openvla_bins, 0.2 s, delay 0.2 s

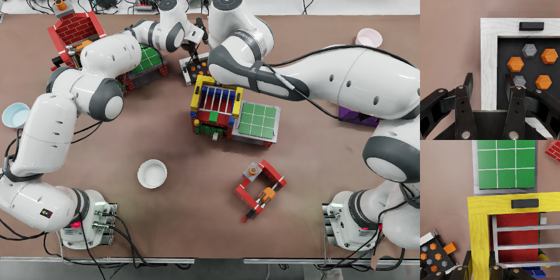R 37 -212 912, 0 33 94, -18 93 -32, 23. L -67 -400 1221, 24 24 94, 31 90 -31, 48. Camera 1063, 0 -32 -95

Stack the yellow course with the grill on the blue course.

128 128 128 128 128 128 0 128 128 128 128 128 128 140
